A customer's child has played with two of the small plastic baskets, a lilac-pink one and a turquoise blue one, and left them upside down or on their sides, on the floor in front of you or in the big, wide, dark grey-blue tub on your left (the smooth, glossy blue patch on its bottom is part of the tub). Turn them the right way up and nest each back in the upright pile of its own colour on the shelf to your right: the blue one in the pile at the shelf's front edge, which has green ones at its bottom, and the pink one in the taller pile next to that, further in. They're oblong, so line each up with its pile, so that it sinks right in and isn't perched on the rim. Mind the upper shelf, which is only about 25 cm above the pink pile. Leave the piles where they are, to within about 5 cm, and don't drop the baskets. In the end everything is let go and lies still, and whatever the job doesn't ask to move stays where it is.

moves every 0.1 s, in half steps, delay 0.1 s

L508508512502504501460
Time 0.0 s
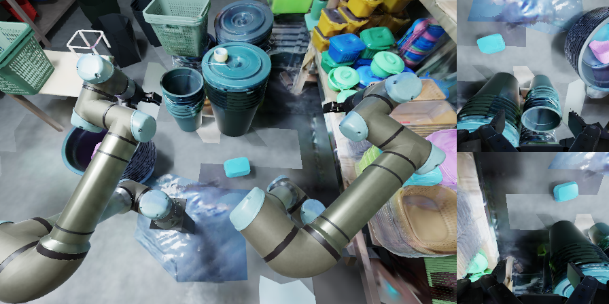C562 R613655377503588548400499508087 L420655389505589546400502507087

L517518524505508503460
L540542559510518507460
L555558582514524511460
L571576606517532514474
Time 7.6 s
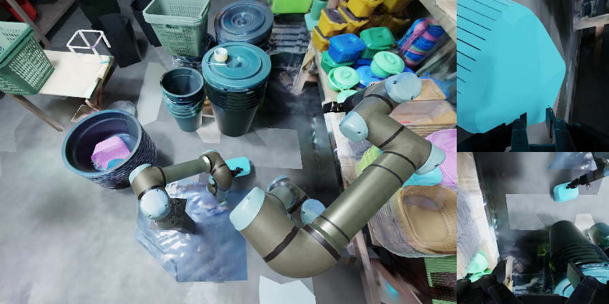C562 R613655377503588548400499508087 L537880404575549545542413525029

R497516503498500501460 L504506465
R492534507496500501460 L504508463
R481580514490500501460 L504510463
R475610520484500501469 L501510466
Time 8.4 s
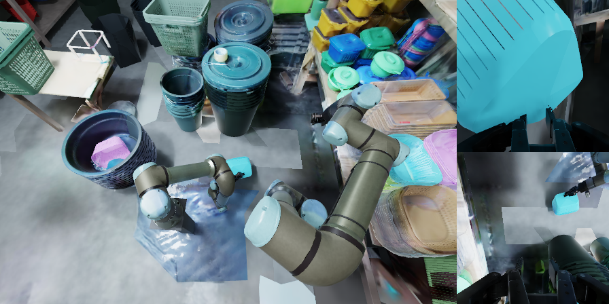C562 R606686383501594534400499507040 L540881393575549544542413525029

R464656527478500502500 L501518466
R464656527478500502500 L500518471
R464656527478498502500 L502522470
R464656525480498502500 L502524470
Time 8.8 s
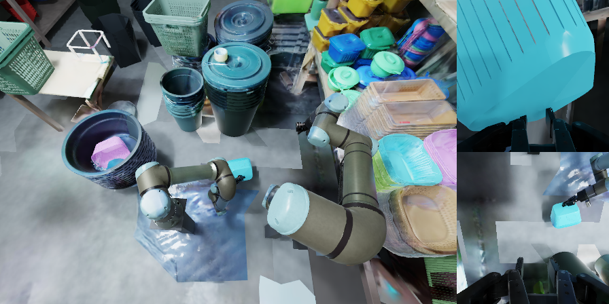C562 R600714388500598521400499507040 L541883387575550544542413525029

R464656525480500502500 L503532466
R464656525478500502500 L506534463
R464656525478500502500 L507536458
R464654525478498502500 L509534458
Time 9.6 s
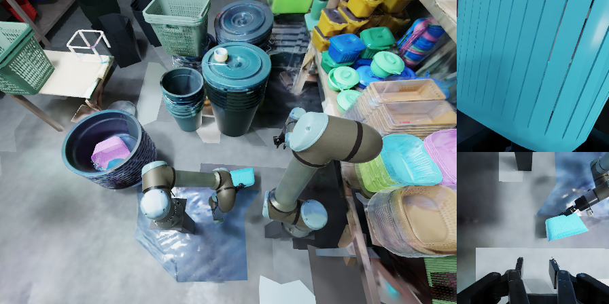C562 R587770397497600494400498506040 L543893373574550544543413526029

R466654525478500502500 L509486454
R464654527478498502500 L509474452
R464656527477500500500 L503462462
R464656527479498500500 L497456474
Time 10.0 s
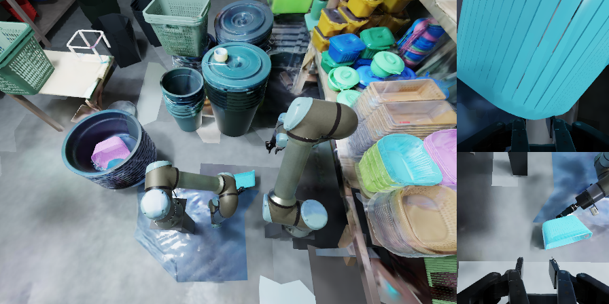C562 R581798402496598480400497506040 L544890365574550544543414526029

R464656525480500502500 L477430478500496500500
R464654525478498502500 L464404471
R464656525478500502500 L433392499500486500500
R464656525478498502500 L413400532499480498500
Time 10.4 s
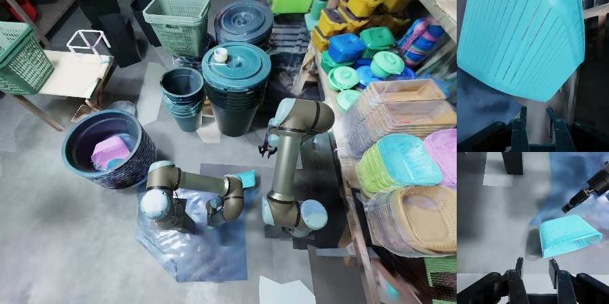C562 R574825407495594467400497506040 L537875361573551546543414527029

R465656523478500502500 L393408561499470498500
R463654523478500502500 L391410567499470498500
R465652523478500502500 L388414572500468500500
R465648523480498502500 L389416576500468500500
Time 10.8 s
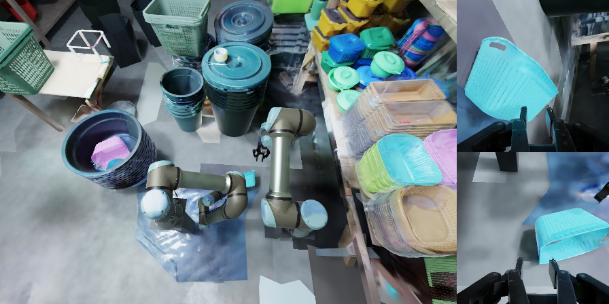C562 R568853412494589455400497506040 L517859373563550559537414535029

R470624519482498501500 L389426583500466500500
R475604514485500500500 L389434591499464498500
R483570507490500501500 L390448601500464500500
R488550503492500502500 L389456605500462500500
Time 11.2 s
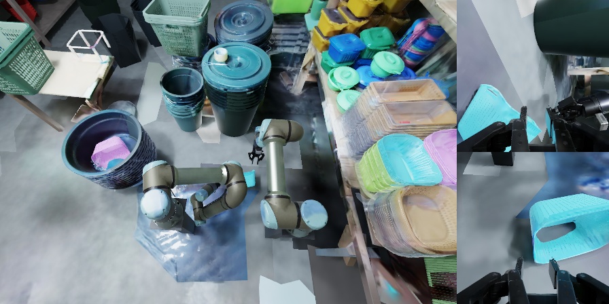C562 R564873415494584447400497506040 L497848389549551571528414542029

R494522500 L385462605500462500500
R496510499 L377466599499462498500
L370466590502464499500
L364468583502464499500
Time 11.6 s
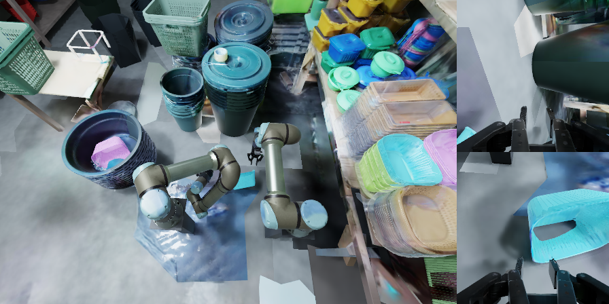C562 R563875416493583445400496506040 L475841407531551581518414547029

L359468573500466500500
L355468567500466500500
L356466555500468500500
L358468548500468500500
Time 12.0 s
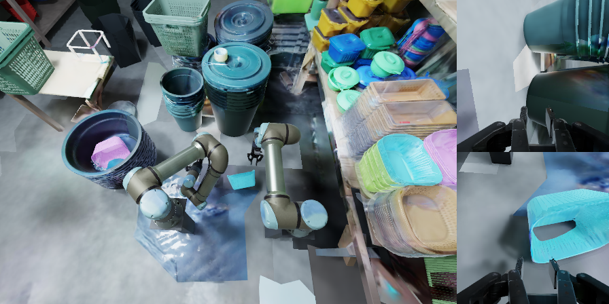C562 R563875416493583445400496506040 L449836419513550586508414550029

L376472532500472500500
L397476524500476500500
L433484513502486499500
L451488510500490500500
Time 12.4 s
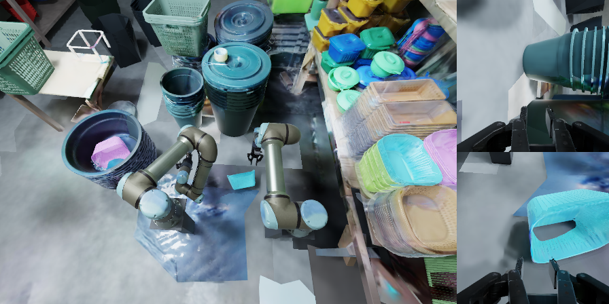C562 R563875416493583445400496506040 L429832424500550586500414550029

L480494504
L492496502
hold
hold
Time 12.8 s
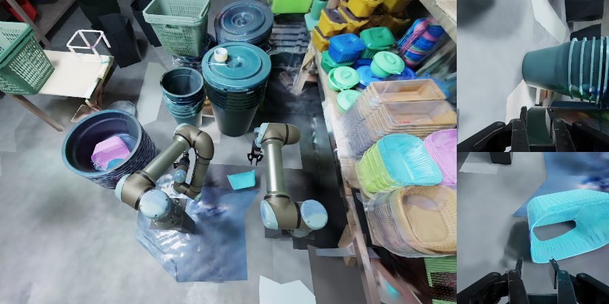C562 R563875416493583445400496506040 L427831424498550586499414550029

R500514492
R498528486499498498500
R496550472497496497500
R496562466497494497500
R497556461
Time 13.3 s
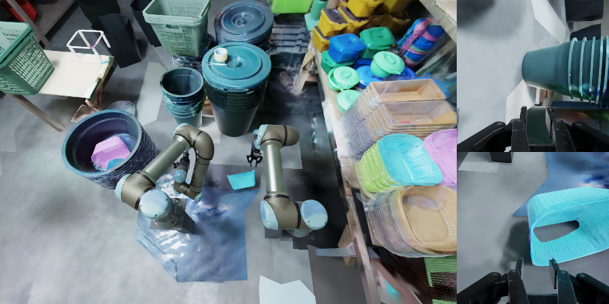C562 R562883411496582444400497504040 L427831424498550586499414550029

R499542467
R499528469
R499526467
R499520469
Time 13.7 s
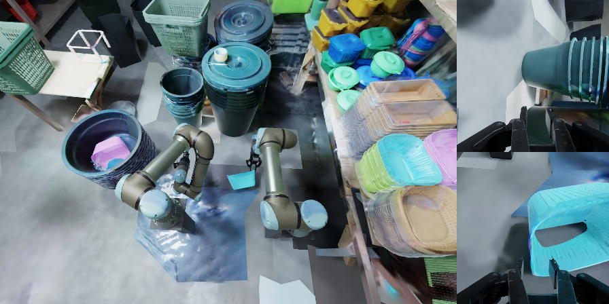C562 R562889405496582444400497503040 L427831424498550586499414550029

R498518473
R500510485500498500460
R500504494500498500460
R500500500500498500460
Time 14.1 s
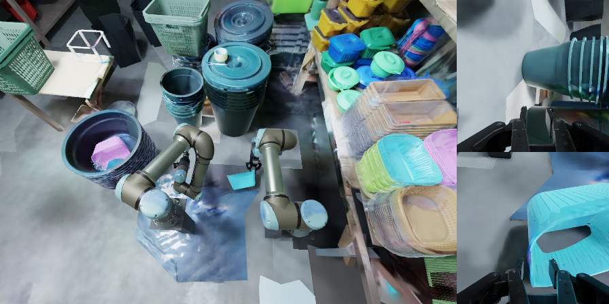C562 R561891402496582443400497503023 L427831424498550586499414550029

R500500500500500500476
R500500500500500500492
hold
hold
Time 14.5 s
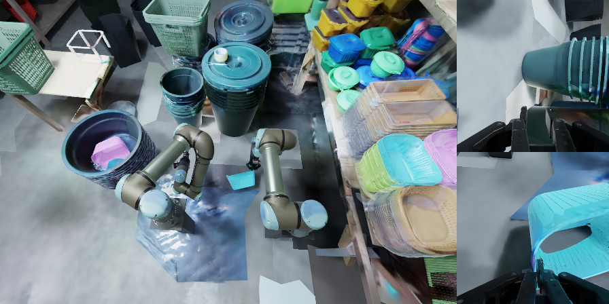C562 R561891402496582443400497503003 L427831424498550586499414550029

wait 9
R500482500 L485490500499502502510
R500464500 L473480500495504506510
R504416501 L437452498487510512510
R507382504503502497497 L413434494480514516500
R525352499511506495497 L384412494475518522500
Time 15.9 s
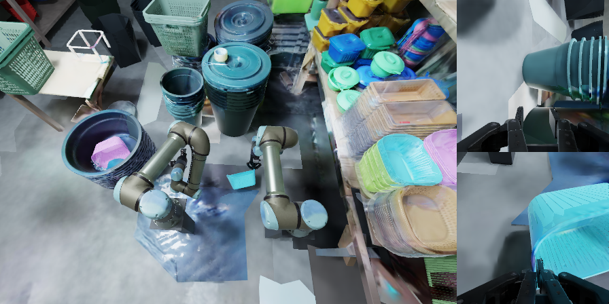C562 R562880401496582443400498503003 L418824424499556583507418556039

R541348496517512493497 L379410494475520522500
R556346492521516492497 L374404495475522522500
R560346493522518489497 L373404493473522522500
R562348490524518489497 L374402495474520524500
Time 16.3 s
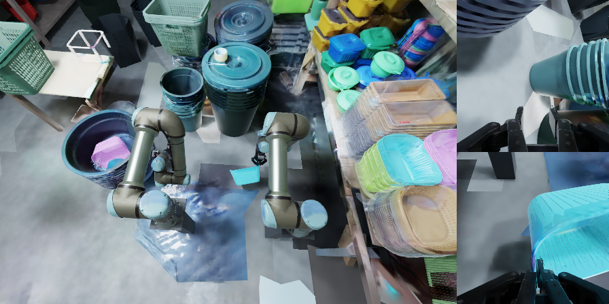C562 R570853400496588453401502511003 L396808422501569572526430567039

R564348490526518488497 L373404493474520524500
R562348490526518490497 L373404493476520524500
R561348488524518489497 L373404493473522522500
R561348488524518491497 L373402493474520524500
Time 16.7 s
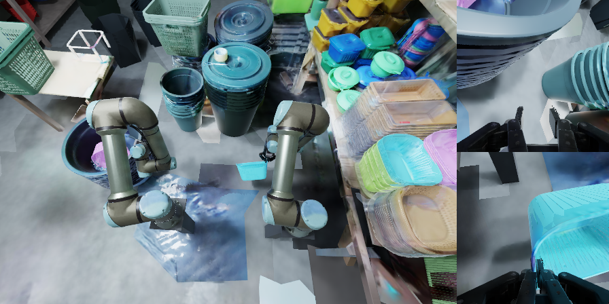C562 R581825397498595468403506523003 L373791421498580560544447573039

R564348490524518489497 L372402496474520524500
R564348490524518491497 L372402496476520524500
R564348490524516489497 L372402496476522524500
R563348488524516489497 L371402494474522524500
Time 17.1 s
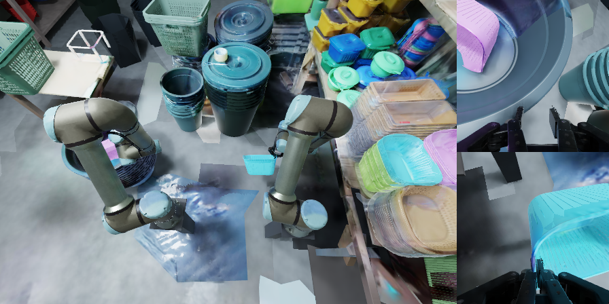C562 R593798395501598482406507535003 L351774420493588546560467573039

R563348488524518489497 L371402494474520524500
R563348488524518491497 L380420495475518522500
R563348488524518491497 L390438495478518519500
R563348486524518489497 L412476497482514516500
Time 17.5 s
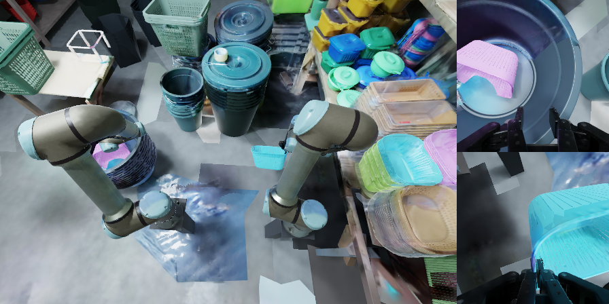C562 R604771393506600497411507546003 L329759419485593533572487568039

R563348486524518489497 L426500497486512515500
R563348486524518489497 L449536498490508509500
R563348486524518491497 L460556497492506507500
R563348486524518491497 L477584498495502504500
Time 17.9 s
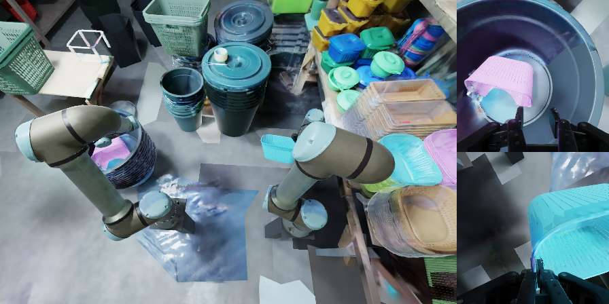C562 R615744390514598511418505556003 L319763418481594527576497564039

R562350484524518489497 L485602498
R563348486524516489497 L493620498
R563348488524518489497 L496626499
R563346488524518491497 L498616501
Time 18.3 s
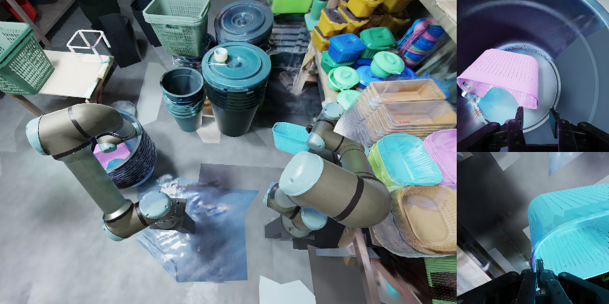C562 R627717388522595523424501565003 L317782418479594526577499564039

R563346486524518491497 L500602500
R563346486524516489497 L499570498
R563346486524516489497 L498550501
R563348486524518489497 L498522501
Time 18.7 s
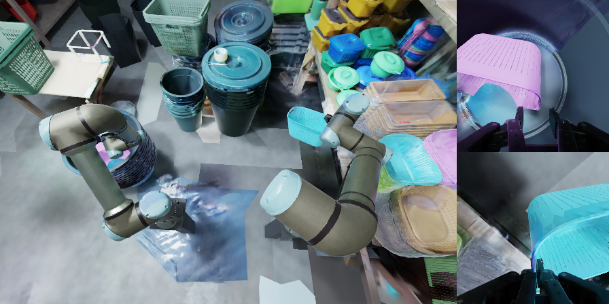C562 R638689385531589534432496573003 L317796418479594526577499564039

R563348486524518491497 L498512501
R563348486524518491497
R563346486524518491497
R565354479522520489497
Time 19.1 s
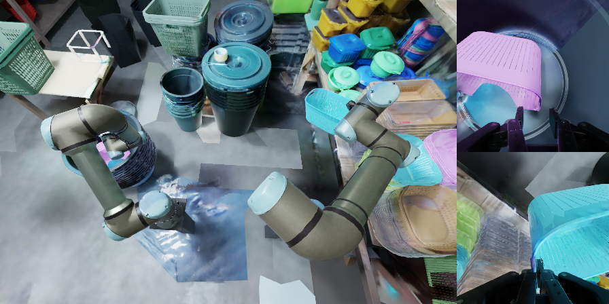C562 R650662383541581543440488579003 L317797418479594526577499564039

R566362475522520489497
R570382461518522491497
R573396451517524493497
R574422441513526494497
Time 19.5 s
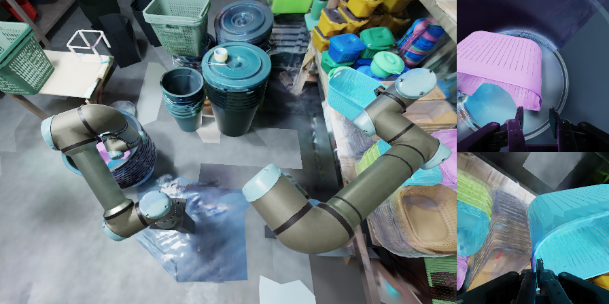C562 R662640376551573546451481585003 L317798418479594526577499564039

R575438434511526495497
R576460424507526496497
R580468416505528496497
R581488406503530497497
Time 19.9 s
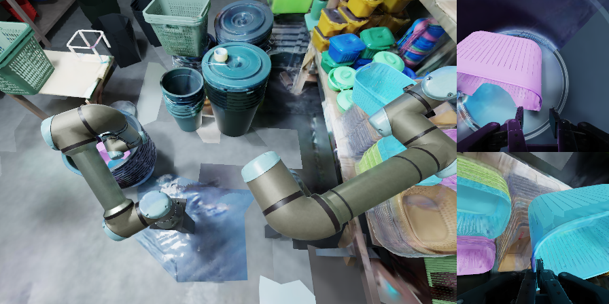C562 R676631363561569540465478591003 L317798418479594526577499564039

R580498397502532499497
R575508384502534499497
R566512377500534500497
R556516369500536500497
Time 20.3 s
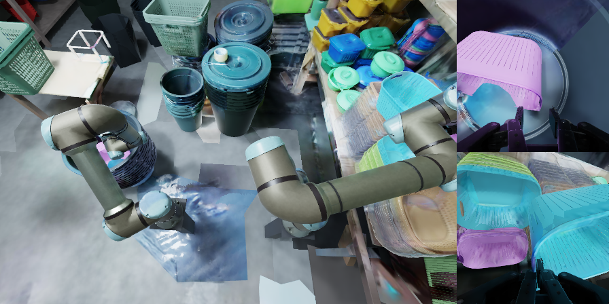C562 R690632343568568527484477596003 L317798418479594526577499564039

R551516368500536500497
R539522376500532500497
R529530385500526500497
R513548411500516500497
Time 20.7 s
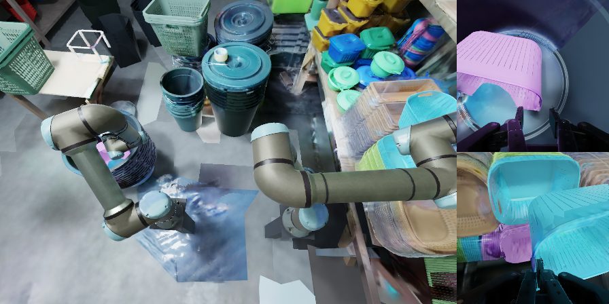C562 R698636321572568513504477597003 L317798418479594526577499564039

R505562430500508500497
R498556459
R498538471
R499516490
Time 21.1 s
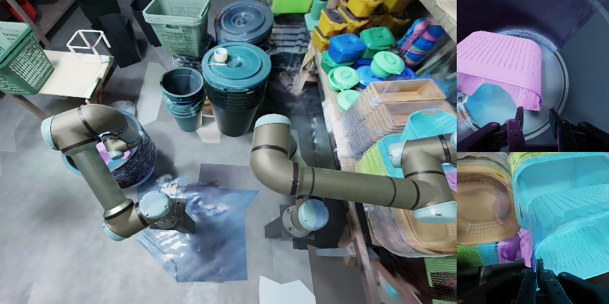C562 R698645311572568510507477597003 L316798418479594526577499564039

R499506496
hold
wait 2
R500514500 L502518501
R502530499 L503536503498502499500
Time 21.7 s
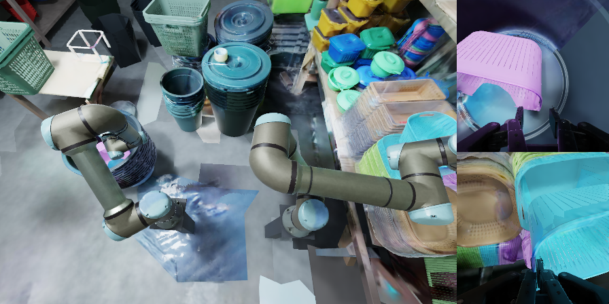C562 R698646310572568510507477597003 L316798418479594526577499564039

R501552498 L506570505496500495500
R501562498 L509588508496500493500
R501570498 L505584509496500493500
R504570499 L498562513
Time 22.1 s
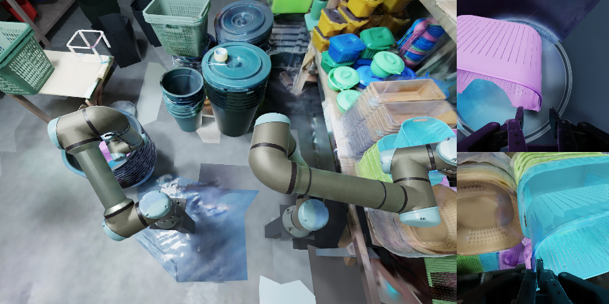C562 R698657310572568510507477597003 L317812419483596524577498564039

R504566499 L489540518
R504562499 L485536521
R504546499 L483528522
R502534499 L487524518
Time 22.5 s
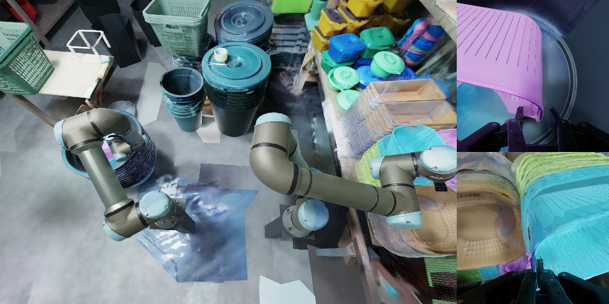C562 R699668310573568510507477597003 L315818423483596523577498564039

R502526499 L492514509500500500460
R502526499 L497506503500500500460
R501526498 L499502498500500500461
R501526498 L501502498499500498476
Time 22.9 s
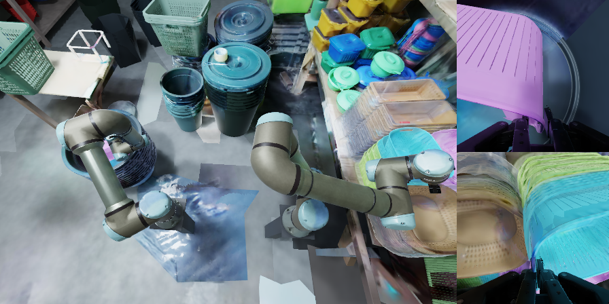C562 R699672310573568510507477597003 L314820424483596524577498564007

R501526498 L502502499500500500492
R502522499
R500514500500500500527
R500506500500500500527
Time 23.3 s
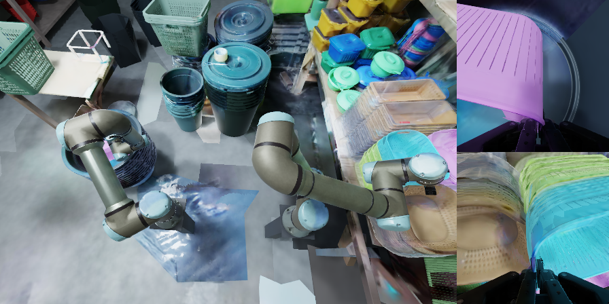C562 R700676309573568510507477597003 L314820424483596524577498564004

R500502500500500500527
R500500500500500500515
hold
hold
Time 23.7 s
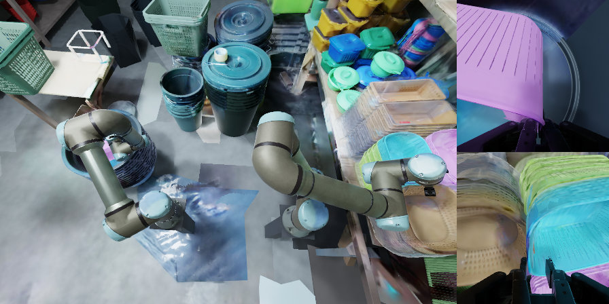C562 R700676309573568510507477597029 L314820424483596524577498564004

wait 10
R500482500 L500480500
R500464500 L500462500
R499428504 L498412501
R496408509500498500500 L495376506
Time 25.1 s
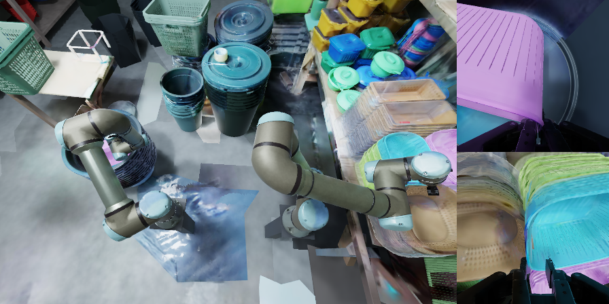C562 R700671309572568510507477597029 L315815424483596523577498564003

R477414550500486500500 L495342506
R459438587500474500500 L497336503
R433462626500462500500 L497328503
R420468632500458500500 L497328503
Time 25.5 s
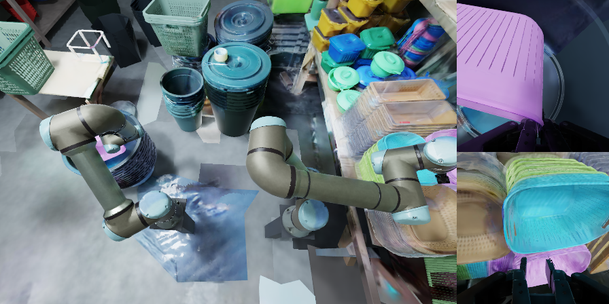C562 R693658322570568520495477597029 L314787424483596523577498564003

R401476633500456500500 L503336503500502500496
R393476625500456500500 L511346501500506500496
R383486613498458501500 L540374501501520502496
R381494606496458501500 L561396503503532503496
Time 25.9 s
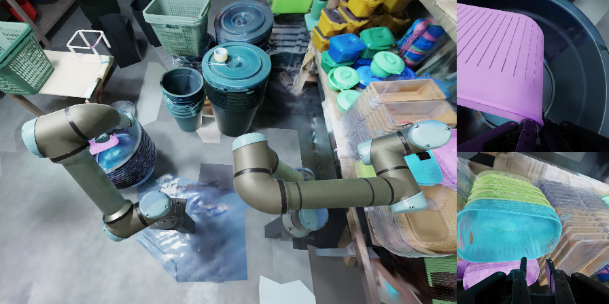C562 R675654345562569538469477592029 L317761424485596523579498561003

R380512602492458502510 L601436502502552506496
R381524599488460503510 L621458500502562506496
R384542596485462504510 L649486498500574506496
R388554593481464506500 L656496500502578506496
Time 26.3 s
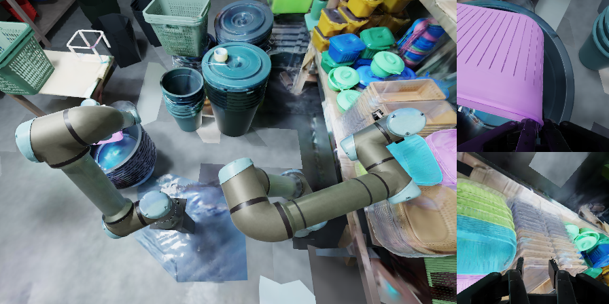C562 R653657363550572548447482583039 L338753423491596528596500529003

R391572592477464507500 L665504500502582506496
R391580590473464508500 L663504500502582506496
R393588590473466508500 L664502498502582506496
R392590588471466508500 L662502498502582506496
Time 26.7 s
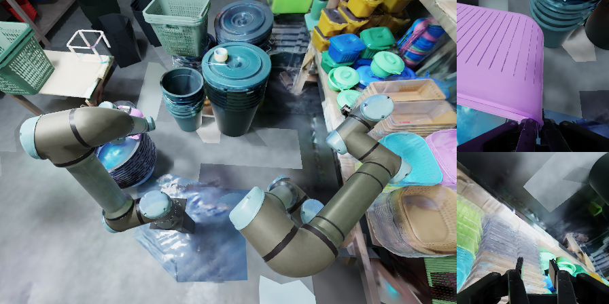C562 R634671379536582545430491571039 L367755423503596529598503478003

R392590588473466508500 L664502498502582506496
R392590588471466508500 L663504500502582506496
R392590588471468508500 L664504498502582506496
R392590588471468506500 L664506498502582506496
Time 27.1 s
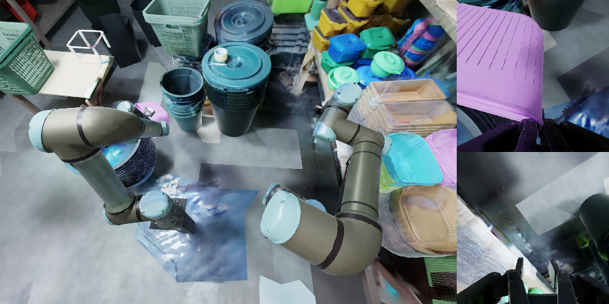C562 R614687395523591536417499556039 L397756422515596525574506433003

R394592585471466506500 L663506496502582506496
R394592585471466508500 L664506498502582506496
R394592587471466508500 L663504496502582506496
R392590588473466508500 L664504498502580506496
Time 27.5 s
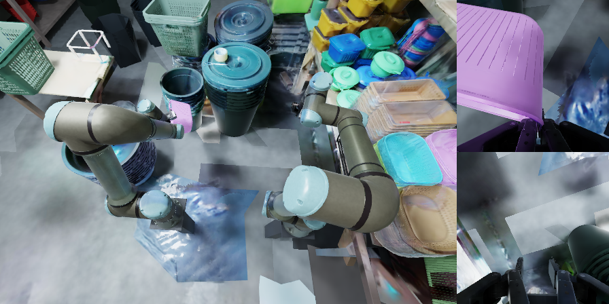C562 R595703411512597522407503537039 L426758421522596515531508405003

R392592586473466508500 L664506498500582506496
R392592586471466508500 L664508498500582506496
R392592586471466508500 L664506498502582506496
R392592586471466506500 L664506498502580506496
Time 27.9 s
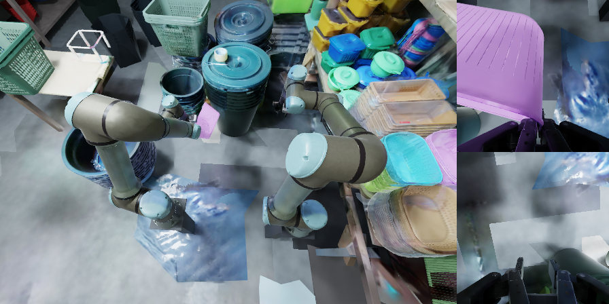C562 R576719427504600507401503516039 L456760420523597503480508402003

R394592585471466508500 L660506499502580506496
R394592585471466506500 L658506498502578506496
R396590585471466508500 L633506499501568504496
R396588580473468508500 L612504499501556504496
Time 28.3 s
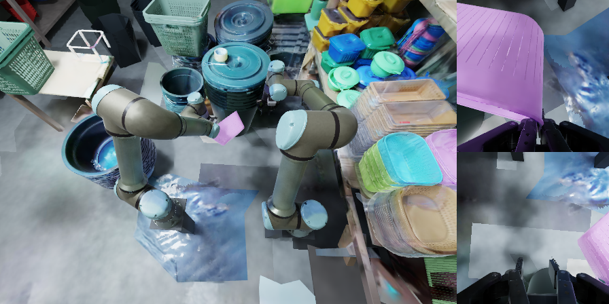C562 R557735442500599489400500495039 L484761419519598493437507423003

R414576569477472507500 L573502501501536502496
R427564557481478506500 L552500501501526502496
R452544537487484504500 L521498502500510500496
R466530525490490503500 L511496503
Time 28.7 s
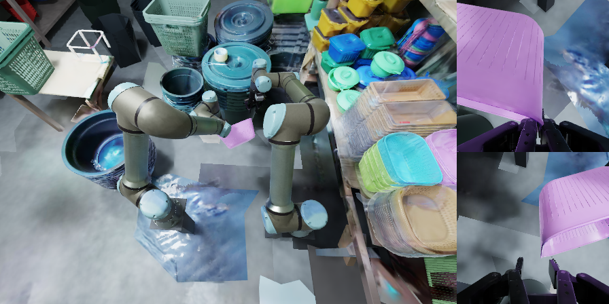C562 R543747454499597477402494480039 L494762418516598490423506436003

R484514511494494502500 L501496504
R493506504 L501496504
L501496504
L501496504
